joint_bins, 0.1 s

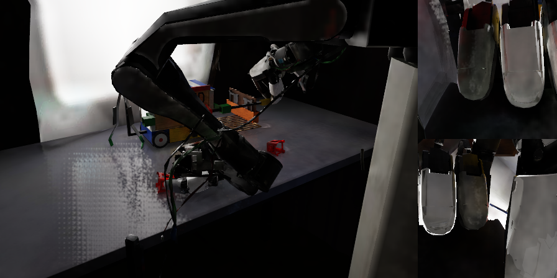R joints -26 -61 42 -86 -68 23, 431 -220 108, 15 10 -98, -98 17 -13, 14, tips 41 90 66, 42 50 71, 27 74 5, 41 73 -7, 56 69 -19. L joints 71 -88 46 131 92 13, 314 234 22, 32 62 -71, 83 -55 -11, 30, tips 34 -101 74, 36 -45 77, 19 -74 13, 33 -75 -2, 47 -74 -14. Camera -288 583 412, 73 -56 -38, -61 -79 0

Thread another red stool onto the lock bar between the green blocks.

128 128 128 128 128 128 0 128 128 128 128 128 128 128 128 128 128 128 128 128 128 128 127 129 126 128 128 129 0 128 128 128 128 128 128 128 128 128 128 128 128 128 128 128
